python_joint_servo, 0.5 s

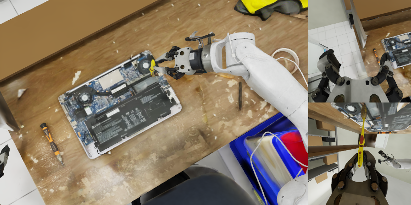R joints -68 -44 68 -92 129 45 -21, 473 -169 143, 44 77 -46, -89 46 -8, 14. L joints 87 -74 -113 -118 56 -24 -64, 465 352 220, 82 -20 -54, -25 -97 -1, 120. Camera 212 -17 1142, 16 -9 -98, -48 -88 0
right.servo_j([-1.184, -0.763, 1.188, -1.613, 2.255, 0.787, -0.372])
right.gripper.move(0.014)
left.servo_j([1.515, -1.299, -1.966, -2.066, 0.985, -0.422, -1.112])
left.gripper.move(0.120)

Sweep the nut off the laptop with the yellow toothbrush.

right.servo_j([-1.226, -0.526, 1.192, -1.613, 2.353, 0.831, -0.229])
right.gripper.move(0.000)
